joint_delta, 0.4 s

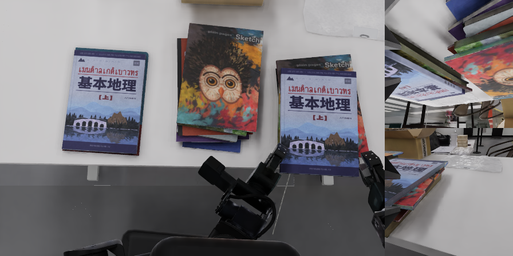R joints 34 -54 12 -102 -132 -5 9, 333 -357 77, 83 25 -50, -47 -16 -87, 37. L joints -6 4 -74 -83 101 -44 18, 333 -150 73, 76 -42 -50, 42 -27 87, 37. Camera 138 31 1152, 22 2 -98, 9 -100 0

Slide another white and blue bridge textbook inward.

R547488480488505512522499 L513494458493505457490500
